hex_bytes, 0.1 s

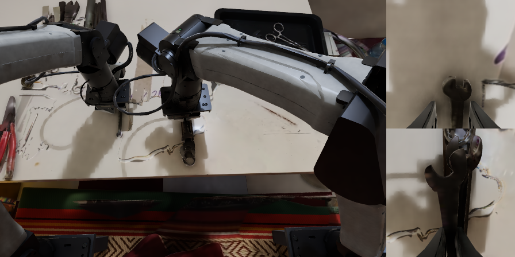R -15 487 240, -6 100 2, 99 5 14, 11. L -202 544 291, -1 100 -1, 100 1 9, 29. Camera 557, 1 92 39, 100 -1 0

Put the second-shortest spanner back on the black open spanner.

800800800800800800FFF800800800800800800B2D
